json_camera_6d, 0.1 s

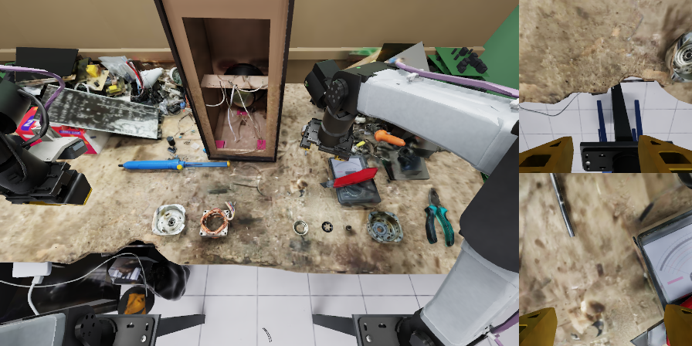R 167 -58 568, 8 32 94, 93 32 -19, 64. L -364 51 413, 0 54 84, 100 -1 0, 38. Camera 556, 0 -53 -85
{"right": {"position": [0.167, -0.058, 0.568], "rotation": [0.358, -0.893, 0.275, 0.930, 0.315, -0.187], "gripper": 0.064}, "left": {"position": [-0.364, 0.051, 0.413], "rotation": [-0.004, -0.845, 0.535, 1.000, -0.005, -0.001], "gripper": 0.038}}

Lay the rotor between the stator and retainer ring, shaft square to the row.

{"right": {"position": [0.161, -0.107, 0.585], "rotation": [0.236, -0.944, 0.232, 0.969, 0.211, -0.128], "gripper": 0.068}, "left": {"position": [-0.364, 0.051, 0.412], "rotation": [-0.004, -0.845, 0.535, 1.000, -0.006, -0.002], "gripper": 0.037}}
